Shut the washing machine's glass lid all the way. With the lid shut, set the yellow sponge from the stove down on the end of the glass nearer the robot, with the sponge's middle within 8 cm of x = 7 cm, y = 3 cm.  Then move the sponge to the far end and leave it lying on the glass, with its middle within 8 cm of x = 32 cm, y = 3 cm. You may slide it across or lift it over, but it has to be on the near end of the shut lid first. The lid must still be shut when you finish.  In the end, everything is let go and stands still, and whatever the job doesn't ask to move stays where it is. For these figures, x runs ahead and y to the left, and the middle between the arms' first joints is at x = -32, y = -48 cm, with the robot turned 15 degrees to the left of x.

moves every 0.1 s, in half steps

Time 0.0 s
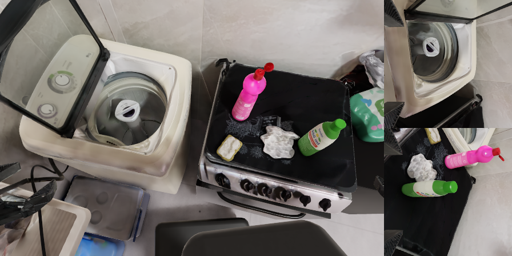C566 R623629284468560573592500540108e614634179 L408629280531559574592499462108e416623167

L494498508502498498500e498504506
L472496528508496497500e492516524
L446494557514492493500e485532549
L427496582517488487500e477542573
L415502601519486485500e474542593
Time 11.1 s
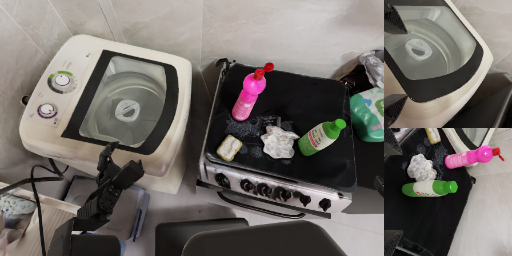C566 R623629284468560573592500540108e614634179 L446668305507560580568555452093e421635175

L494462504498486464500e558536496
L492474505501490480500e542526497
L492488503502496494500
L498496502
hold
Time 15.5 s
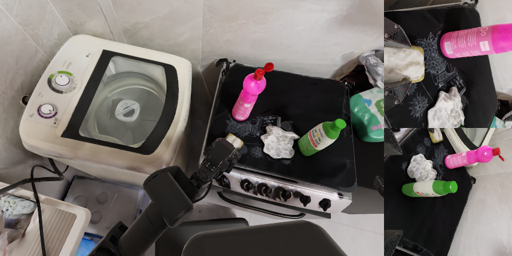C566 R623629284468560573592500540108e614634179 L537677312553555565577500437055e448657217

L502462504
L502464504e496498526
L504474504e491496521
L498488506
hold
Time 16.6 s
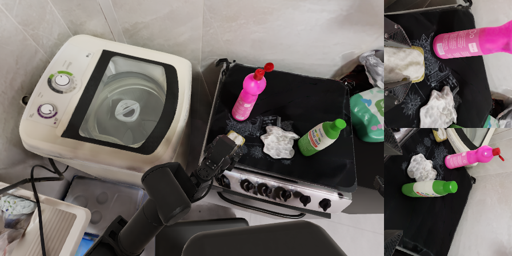C566 R623629284468560573592500540108e614634179 L537671312553554565578500437055e448656221

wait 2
L487504511500496500490e498500498
L447512545500484500490e492500496
L386526585500468502490e485498489
L325536611500454504490e479498483
L272542620502444506490e473496478
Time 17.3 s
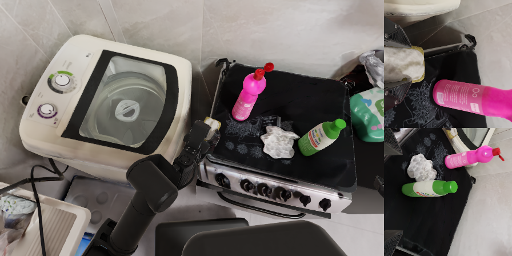C566 R623629284468560573592500540108e614634179 L511674331535553577591502458055e444656219

L228544611503436508490e470494474
L198540587503434510490e468494472
L190532554503436512490e470492472
L202522523503442512490e472492472
L238514497503450510490e476492472
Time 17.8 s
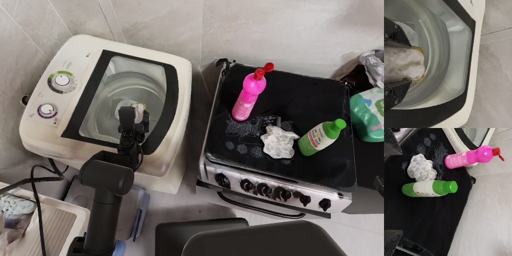C566 R623629284468560573592500540108e614634179 L445680348490550586599510506055e438654213

L295508483503460508490e479492477
L375506482502476506490e487496485
L451508487500492502490e497498492
L490506493
L500508496
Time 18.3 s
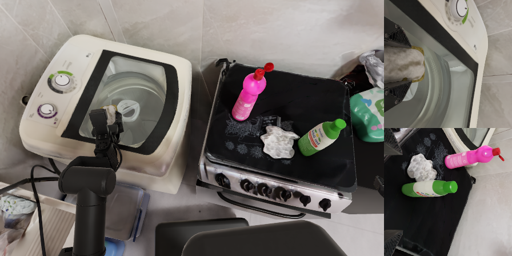C566 R623629284468560573592500540108e614634179 L417680345472547583596514524055e435653210

L502506498
L502506498
L502506498
L502506498
L502504498
L500504498
L500504498
L500506500
L500506500
L502506500
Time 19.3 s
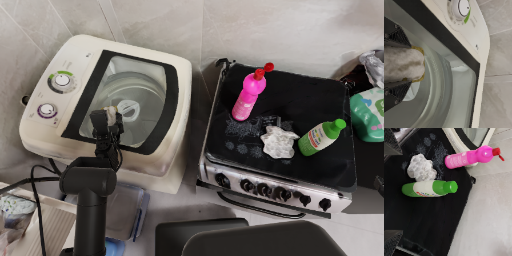C566 R623629284468560573592500540108e614634179 L417681345472548583596514524054e435653210

L502506500
L500506500e488496499
L500506500e486494499
L498506500
L500506500
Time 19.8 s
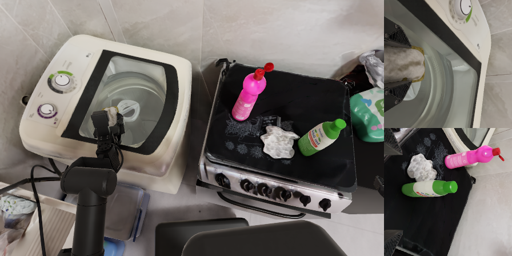C566 R623629284468560573592500540108e614634179 L417683345472548583596513524054e434653210

hold
hold
hold
hold
L498500500498500500522
L498500500498500500522
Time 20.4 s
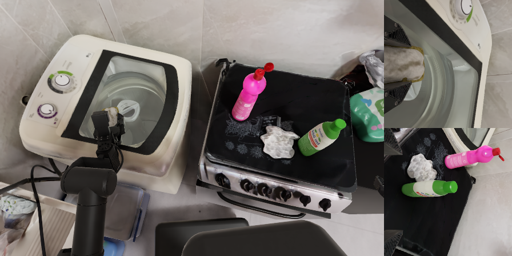C566 R623629284468560573592500540108e614634179 L417683345472548583596514524058e433653210

L498498500500500500518
L498496500502498500507
hold
hold
hold
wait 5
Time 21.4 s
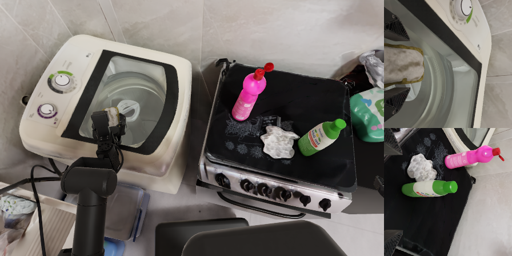C566 R623629284468560573592500540108e614634179 L417683345472548583596514525075e434653210

L500502500500500500470
L500502500500500500470
L500502502500500500476
L500502500498500500489
L503494508498502500491
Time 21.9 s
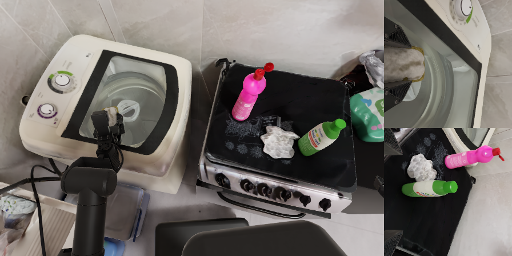C566 R623629284468560573592500540108e614634179 L417683345472548583596514525054e434653210

L507484516500502500491
L509478521502500500491
L510482527
L512490531500502500490e488496531
L510496533e486494531
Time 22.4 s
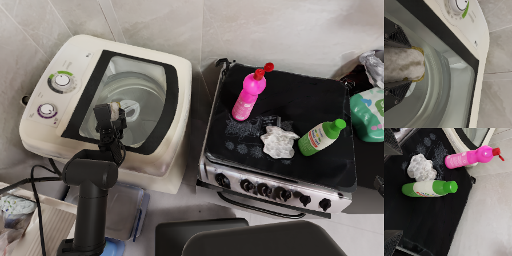C566 R623629284468560573592500540108e614634179 L419681350472549583596514524054e433653216

L504494534
L508494535502504500490
L508492535
L506494532
L508492535500502502490
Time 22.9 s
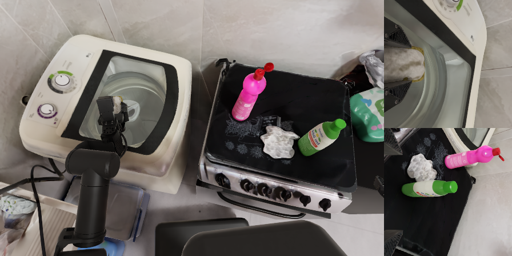C566 R623629284468560573592500540108e614634179 L421681358473549583596514523054e433652222

L507494522
L507492522
L508496527
L512494533502504500490
L510494535
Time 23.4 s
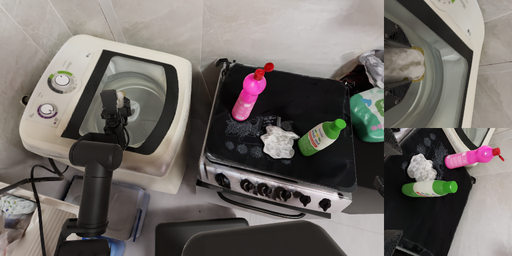C566 R623629284468560573592500540108e614634179 L423681363475549583597514521054e433651228

L506494534
L508492535
L512494533500504500490
L510494533e494488530
L503492522
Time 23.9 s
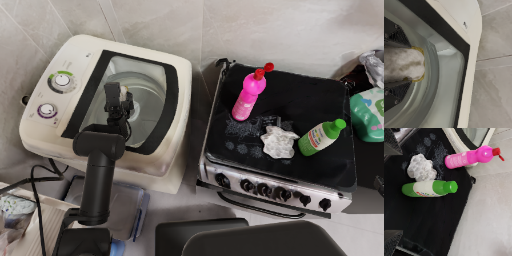C566 R623629284468560573592500540108e614634179 L424681370476550584597514519054e434649235

L503492522
L504494528
L508492535502502500490
L510492535
L510494533
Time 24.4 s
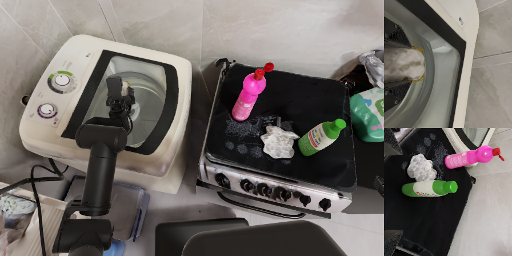C566 R623629284468560573592500540108e614634179 L425681377476549584597515519054e434648241

L510494533502504500490
L510492535e496484530
L506492532
L503492522
L505492522500502500490
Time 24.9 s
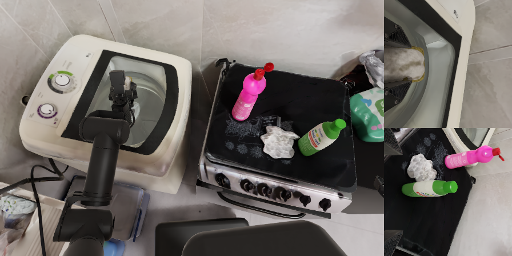C566 R623629284468560573592500540108e614634179 L427681383478549584597514517054e435645247

L508494529
L508492533
L508492531
L508492527502502500490
L506492524e495484522
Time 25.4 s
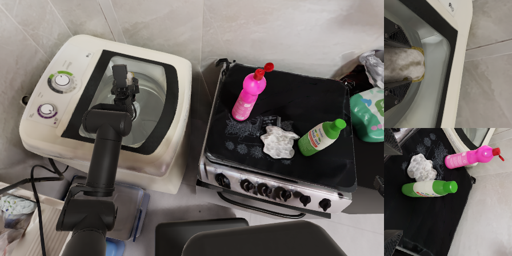C566 R623629284468560573592500540108e614634179 L429681389479549584598514516054e437642252

L507494522500502500490e493484520
L501492520
L501490520
L503494518502502502490
L505494516
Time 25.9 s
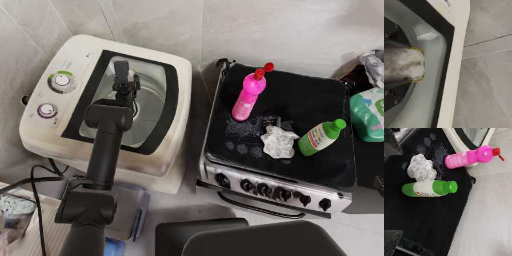C566 R623629284468560573592500540108e614634179 L430681393480550584598515515054e437640256

L505494514
L505492514
L503496512
L501498510
L501500508e492490507
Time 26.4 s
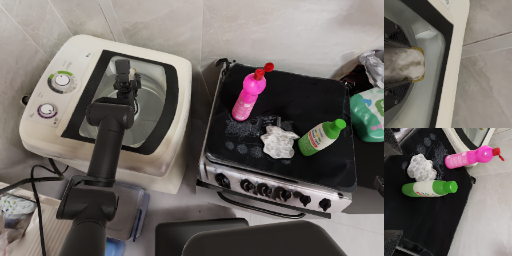C566 R623629284468560573592500540108e614634179 L431682395480550584598514515054e438639258

L503498508e492490507
L496496508
L497496508
L497496508
L501498508
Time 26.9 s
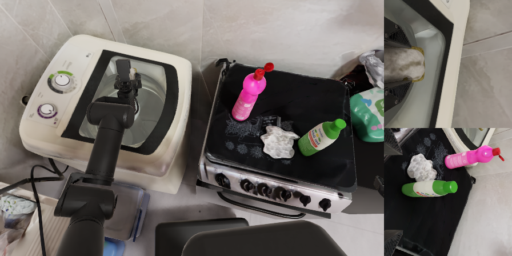C566 R623629284468560573592500540108e614634179 L430683396480550584598515515054e437637259

L503498508
L503498508
L501498508
L501500508
L502500506
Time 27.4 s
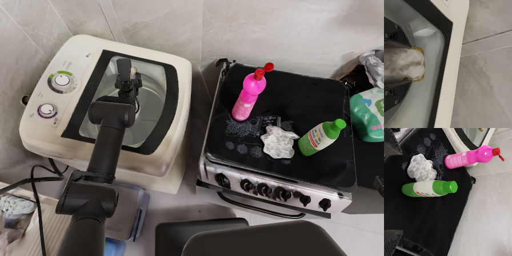C566 R623629284468560573592500540108e614634179 L430683397480549585598515515054e438637260

L502500504e492492505
Le492492503
hold
hold
L496500502
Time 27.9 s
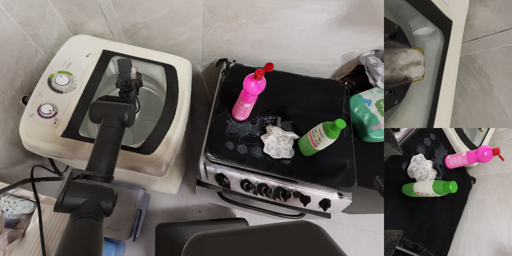C566 R623629284468560573592500540108e614634179 L431683398480549585598515515054e437636261

hold
L498488500500500500540
L498476498500502500540
L498466500500500500538
L498478500500500500520
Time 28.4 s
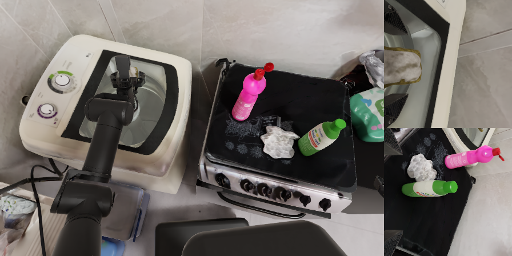C566 R623629284468560573592500540108e614634179 L430680397480550584598515514094e435635261

L502478500502500498509
L498472496
L496468494
L496468494
L498468494
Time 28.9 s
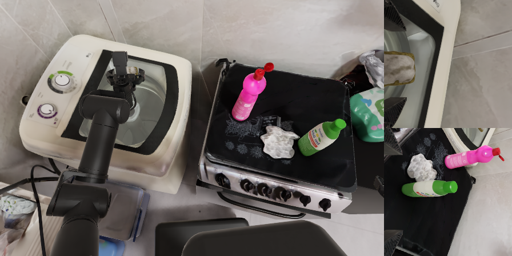C566 R623629284468560573592500540108e614634179 L430673396480549585598515514099e433635260

L498468494
L498470494
L498470494
L498480496
L498492500
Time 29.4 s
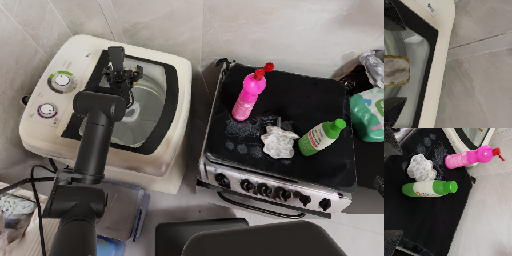C566 R623629284468560573592500540108e614634179 L430667395480549585598515514099e432635259

hold
hold
hold
hold
hold
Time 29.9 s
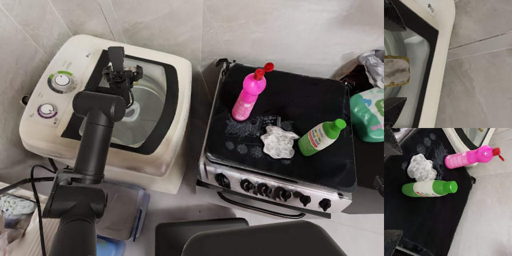C566 R623629284468560573592500540108e614634179 L430667395480549585598515514099e432635259

hold
hold
hold
hold
hold
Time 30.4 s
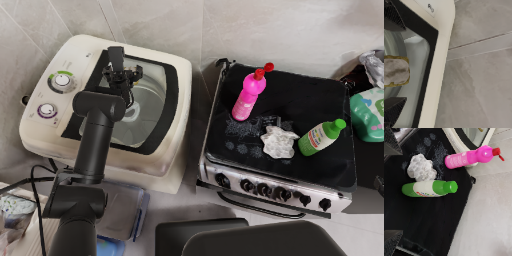C566 R623629284468560573592500540108e614634179 L430667395480549585598514514099e432635259

hold
hold
hold
hold
hold
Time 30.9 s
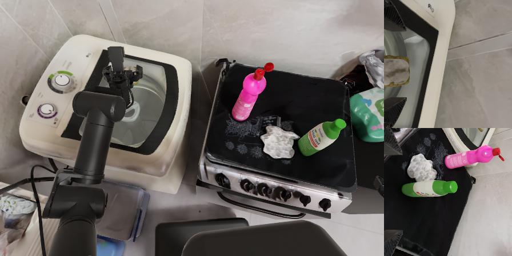C566 R623629284468560573592500540108e614634179 L430667395480549585598514514099e432635259

done
